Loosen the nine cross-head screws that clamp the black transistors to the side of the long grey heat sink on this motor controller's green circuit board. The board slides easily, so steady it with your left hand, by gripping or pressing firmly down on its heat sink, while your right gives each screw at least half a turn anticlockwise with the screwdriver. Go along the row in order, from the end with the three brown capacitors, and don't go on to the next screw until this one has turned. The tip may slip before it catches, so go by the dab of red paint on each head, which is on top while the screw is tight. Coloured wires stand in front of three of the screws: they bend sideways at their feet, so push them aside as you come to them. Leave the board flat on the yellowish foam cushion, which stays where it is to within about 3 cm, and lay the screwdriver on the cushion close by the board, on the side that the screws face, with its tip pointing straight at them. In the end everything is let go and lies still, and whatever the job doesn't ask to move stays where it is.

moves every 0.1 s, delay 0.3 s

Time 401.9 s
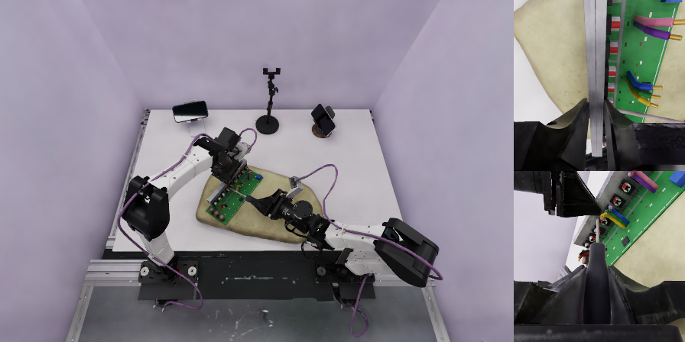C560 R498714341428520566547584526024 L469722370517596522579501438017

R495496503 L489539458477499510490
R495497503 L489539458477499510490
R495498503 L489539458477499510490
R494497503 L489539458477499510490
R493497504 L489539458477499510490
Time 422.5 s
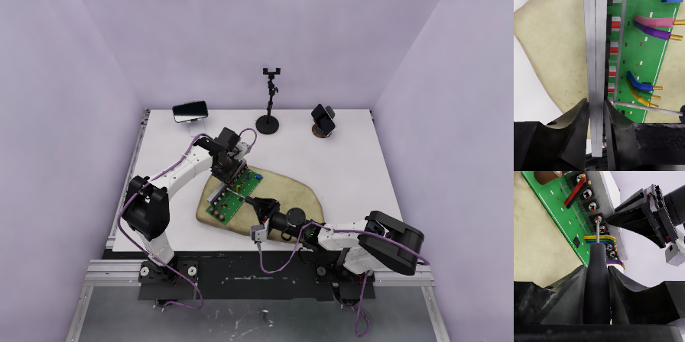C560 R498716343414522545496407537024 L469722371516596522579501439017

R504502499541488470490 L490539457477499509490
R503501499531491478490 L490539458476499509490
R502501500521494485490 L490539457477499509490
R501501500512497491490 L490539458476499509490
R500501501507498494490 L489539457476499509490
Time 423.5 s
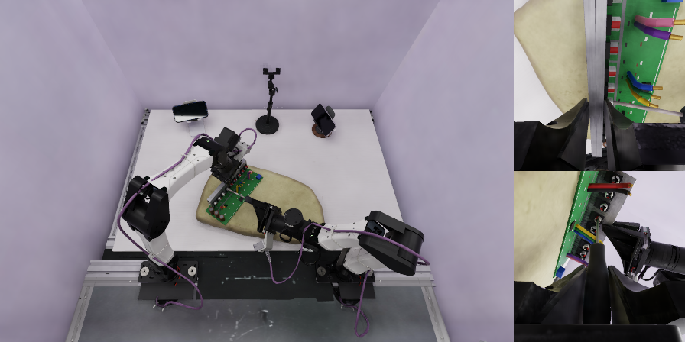C560 R497716343416530544460410485024 L469722371516596522579501439017

L489539457476500509490
L489539457476499509490
L489539457476499509490
L489539457476499509490
L489539457476500509490
L489539457476500509490
L489539457476499509490
R502499498495501503490 L489539457476499509490
R504498496491503506490 L489539457476499509490
R504498496490503506490 L489539457476500509490
R507497495492503505490 L489539457476499509490
R500500500500500500490 L489539457477499509490
R500500500500500500490 L489539457477499509490
L489539457477500510490
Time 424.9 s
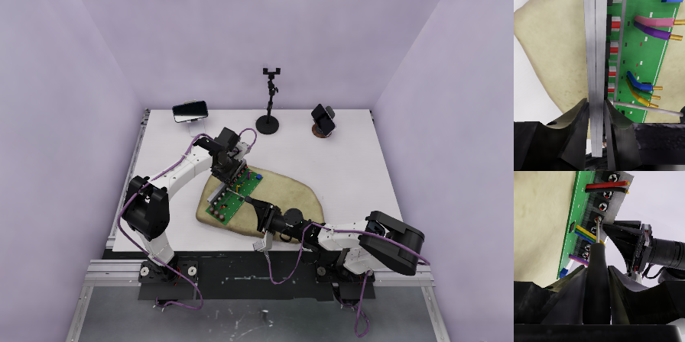C560 R497715343415530544463407492024 L469722371516596522579501439017

L489540458477500510490
R502499498496502503490 L489540458477500510490
R504498496492503506490 L489539458477500510490
R504498496492503506490 L489539458477500510490
R506497495493503505490 L489539458477500510490
R508497493495502504490 L489539458477500510490
R510497492496502503490 L489539458477500510490
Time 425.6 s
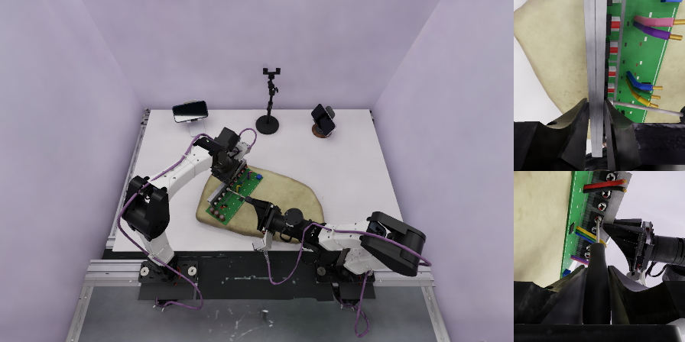C560 R498715343415529544466406497024 L469722371517596522579500439017

R512498491496502503490 L489539458477500510490
R513499491496502503490 L489539458477500510490
R512501492496502502490 L489539458477500510490
R510508493489503505490 L489539458477500510490
R509518494482504507490 L489539457477500510490
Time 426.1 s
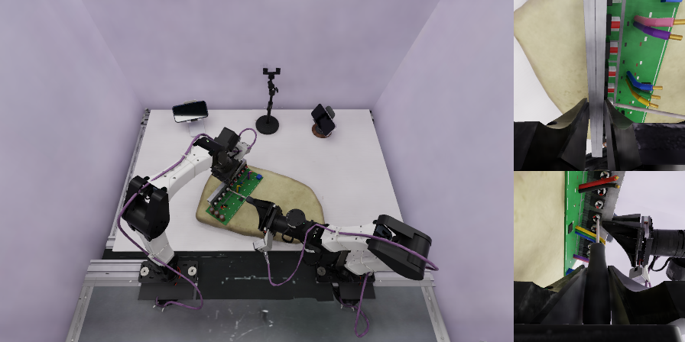C560 R499713342415527545471404501024 L469722370517596522579500439016

R508520494473506512490 L489539457477500510490
R507518494466508517490 L489539458477500510490
R506515495462510521490 L489539458477500510490
R506514495459510523490 L489539458477500510490
R507513496458511525490 L489539457477500510490
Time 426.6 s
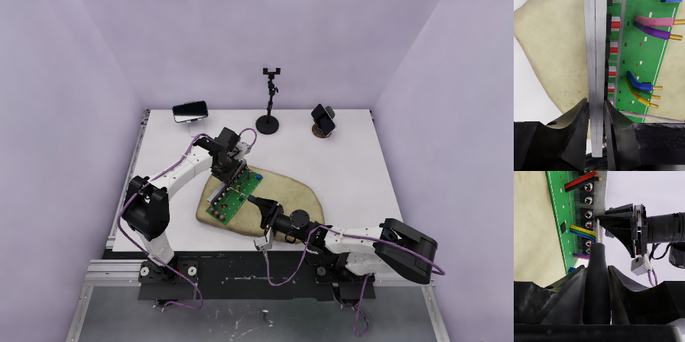C560 R500712341414522546485403518024 L469722370517596522579500439016

R507513497457511525490 L489539458477500510490
R507513497457511525490 L489539458477500510490
R508513498457512525490 L489539458477500510490
R506513496461511523490 L489539457477500510490
R504512494465510520490 L489539457477500510490
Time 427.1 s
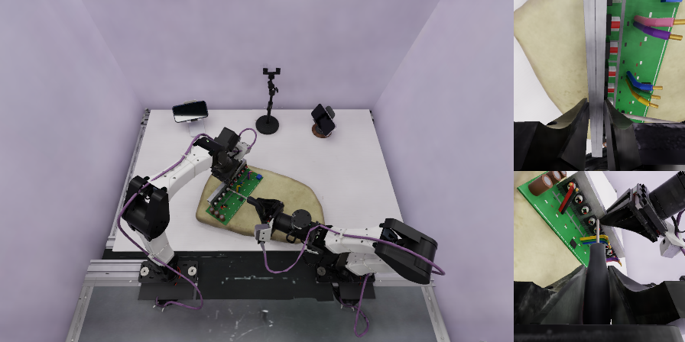C560 R500713341413515547517420558024 L469722370517596522579500439016

R505512495462511522490 L489539458477500510490
R506514496458512524490 L489540458477500510490
R507513498453514528490 L489540458477500510490
R507513498451514530490 L489539458477500510490
R508513500450515530490 L489539458477500510490
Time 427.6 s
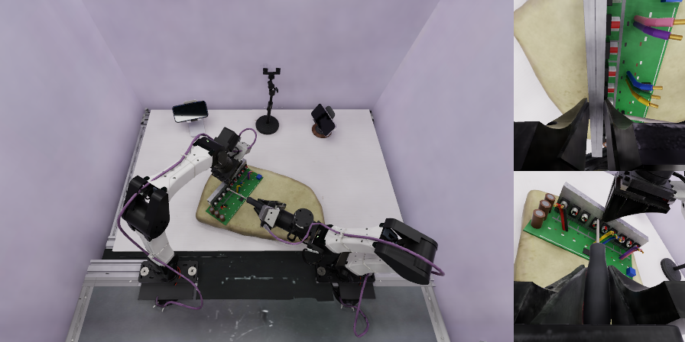C560 R500713340415511552544459580024 L469722370517596522579500439016

R508514500450515531490 L489539458477500510490
R508515499449515531490 L489539458477500510490
R508515499449515531490 L489539458477500510490
R509516499449515530490 L489539458477500510490
R509518498449515530490 L489539458477500510490
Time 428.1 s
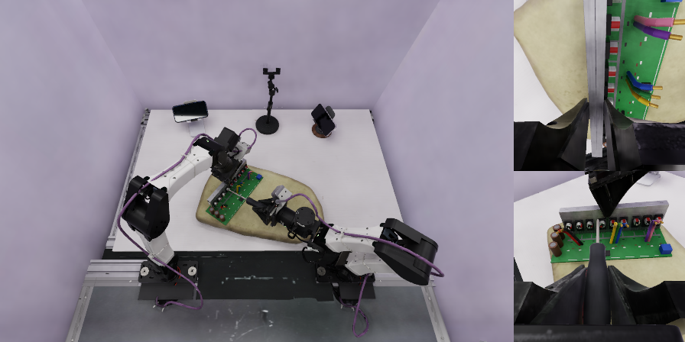C560 R499713339420510560560523576024 L469722370517596522579500439016

R508521500455512524490 L489539458477500510490
R508523503461510520490 L489539457477500510490
R508524503472508511490 L489539457477500510490
R506523502481505505490 L489539458477500510490
R503518500488502502490 L489539458477500510490
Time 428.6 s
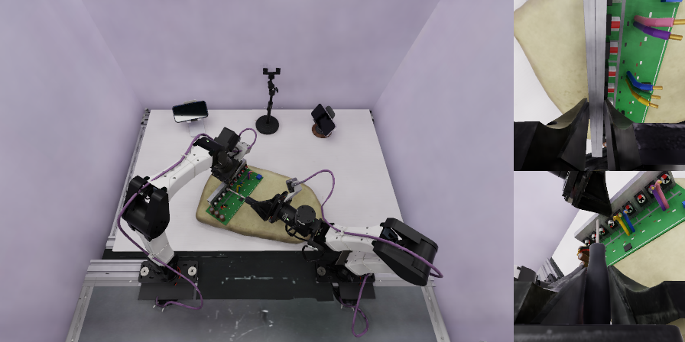C560 R498712340425512566549576542024 L469722370517596522579500439016

R502517501492501499490 L489539458477500510490
R501515502495501498490 L489539457477500510490
R499510502497500499490 L489539458477500510490
R498508502 L489540458477500510490
R497508502 L489539458477500510490
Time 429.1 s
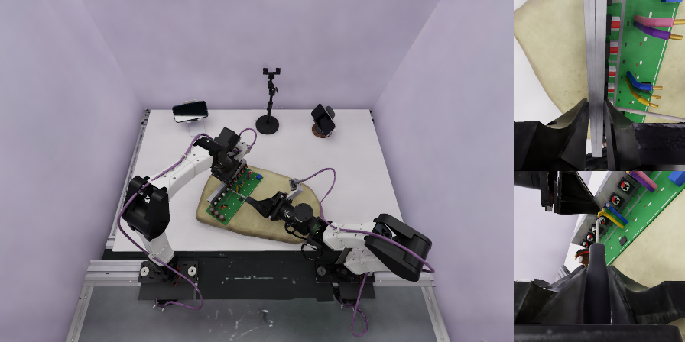C560 R498717341427518566547584528024 L469722370517596522579500439016

R497508502 L489539458477500510490
R497508503497500498490 L489539458477500510490
R500500500500500500490 L489539457477500510490
L489539457477500510490
R501500499 L489539458477500510490
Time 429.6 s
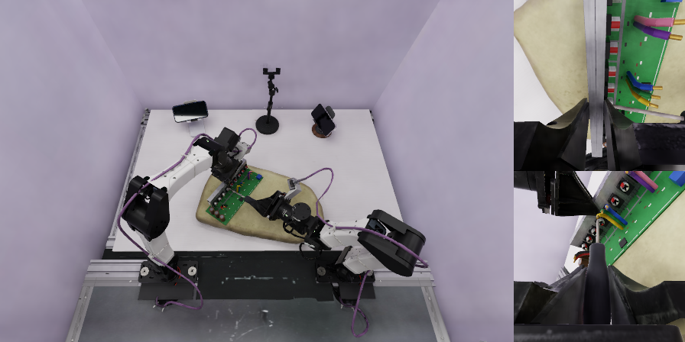C560 R497717342427517567546584529024 L469722371517596522579500439017

L489540458477500510490
R502500498 L489540458476500510490
R503500498 L489539457477500510490
R504500497 L489539458477500509490
R505500497 L489538457477500509490
R505500497 L489539458477500510490
R507498496499500499490 L490539458477500510490
R508496495498500498490 L490539458477500510490
R509499494497500497490 L489539458477500510490
R510504494498499495490 L489539458477500510490
R510509493499499493490 L489539457477500510490
R511511493499499493490 L489539457477500510490
R512511492503498490490 L489539457477500510490
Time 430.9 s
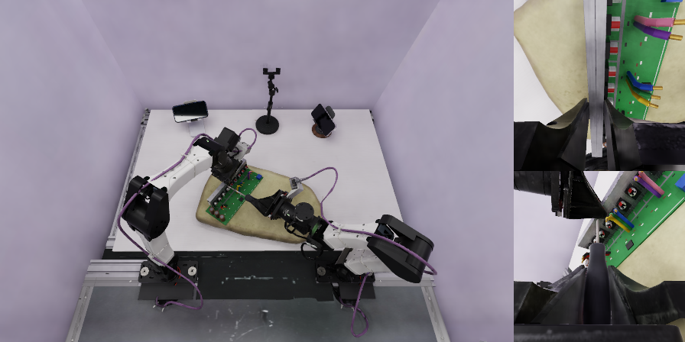C560 R498712341427514567544585530024 L469722371517596522579501439017

R513513491506497487490 L489539458477500510490
R513517492506496486490 L489539458477500510490
R511523492507496485490 L489540458477500510490
R509529492508495484490 L489540458477500510490
R509532492509495483490 L489539458477500510490
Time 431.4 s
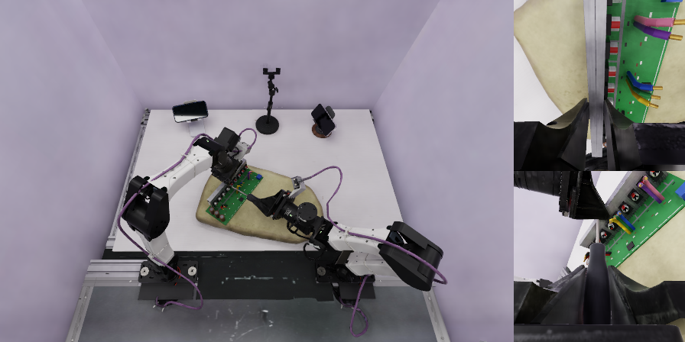C560 R500710340427513567547581536024 L469722371517596522579500439017

R507529493508495486490 L489539458477500509490
R505522493516493482490 L489539458477500510490
R504516493525490477490 L489539458477500510490
R504513492533488472490 L489539458477500510490
R504513492537487470490 L489539458477500510490
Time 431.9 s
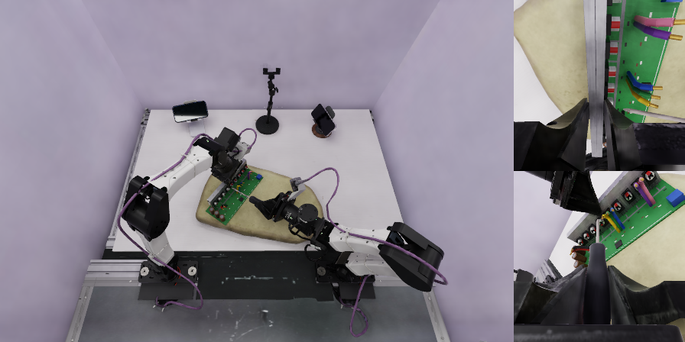C560 R502714340426515566556569546024 L469722371517596522579500439017

R501512489534487471490 L489539458477500510490
R499512487530488474490 L489540458477500510490
R501513489508495489490 L489539458477500510490
R503513492488501504490 L489539458477500510490
R505512495472507515490 L489539458477500510490
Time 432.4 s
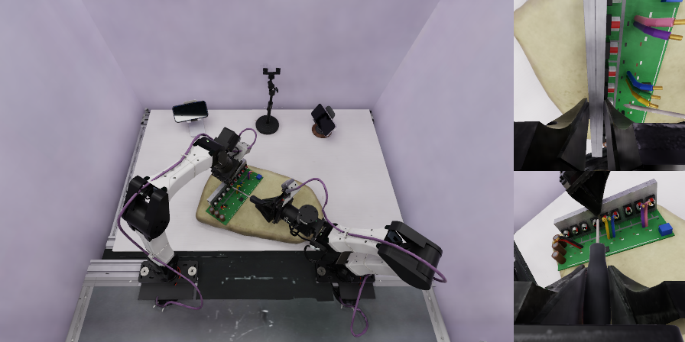C560 R502714340423512563563528572024 L469722371517596522579500439017

R505513496462510522490 L489539457477500510490
R506514496457512525490 L489539457477500510490
R508516498454514526490 L489539458477500510490
R508518501458513523490 L489540458477500510490
R507519504463511519490 L489540458477500510490
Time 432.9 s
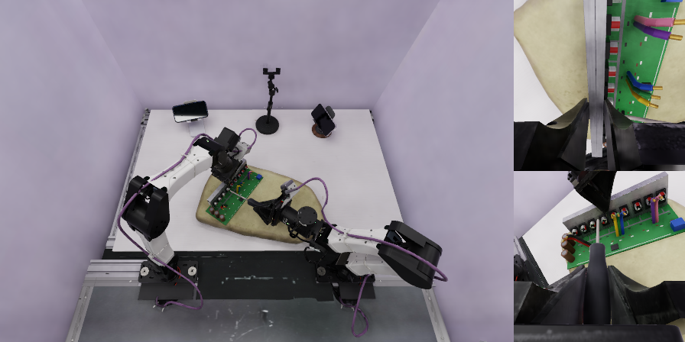C560 R500714338423512562558552562024 L469722371517596522579500439017

R506519505474508511490 L489539458477500510490
R505520504482505505490 L489539458477500509490
R502516501489502501490 L489539458477500509490
R501513501493501500490 L489539458477500510490
R500510501496501499490 L489540458477500510490
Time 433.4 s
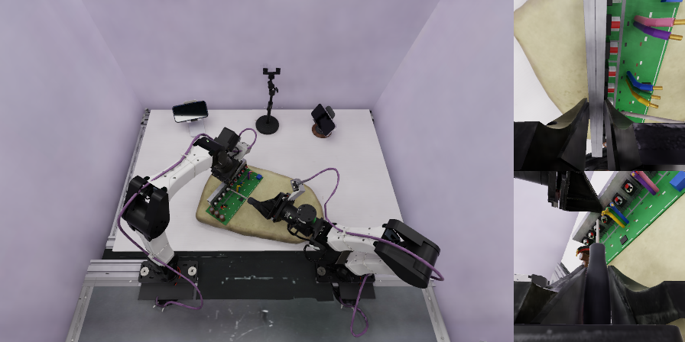C560 R500715339427517566547583531024 L469722371517596522579500439017

R499508502497500499490 L489539458477500510490
R498505502 L489539458477500510490
R497503503 L489539458477500510490
R497503503 L489539458477500510490
R497503503 L489539458477500510490
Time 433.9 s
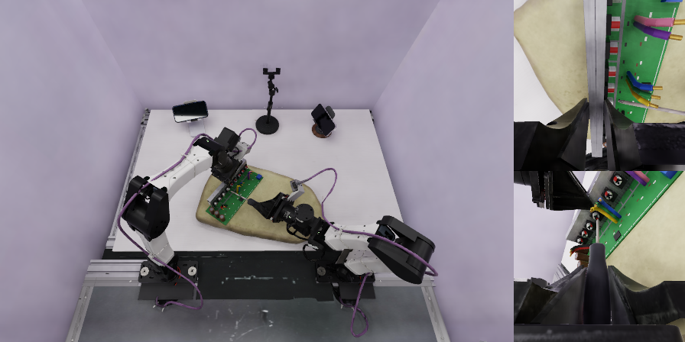C560 R500718340428521566548584526024 L469722371517596522579500439017

R497503503 L489539458477500510490
R497503503 L489539458477500510490
R497503503 L489539458477500510490
R497504502 L489539458477500510490
R500500500500500500490 L489539457477500510490
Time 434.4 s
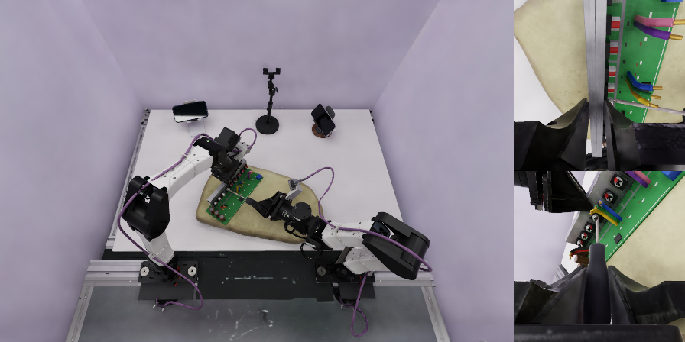C560 R498718341428521566548584526024 L469722371517596522579500439017

L489539457476500510490
R501500499 L489539457477500509490
L489540457476500510490
R503500498 L489539457477500509490
R506500496500500501490 L490539458476500509490
